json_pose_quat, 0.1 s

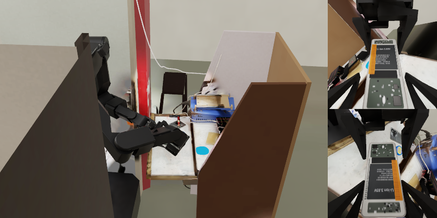R 459 -118 130, -12 67 -73, 53 67 52, 72. L 413 -66 116, 85 -48 -21, -51 -67 -53, 90. Camera 533 -1490 1285, -8 82 -56, 100 10 0
{"right": {"position": [0.459, -0.118, 0.130], "rotation": [0.155, -0.240, -0.900, -0.330], "gripper": 0.072}, "left": {"position": [0.413, -0.066, 0.116], "rotation": [0.018, -0.665, 0.404, -0.628], "gripper": 0.090}}

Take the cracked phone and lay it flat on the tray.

{"right": {"position": [0.458, -0.116, 0.132], "rotation": [0.159, -0.235, -0.898, -0.335], "gripper": 0.031}, "left": {"position": [0.406, -0.065, 0.120], "rotation": [0.018, -0.669, 0.401, -0.625], "gripper": 0.092}}
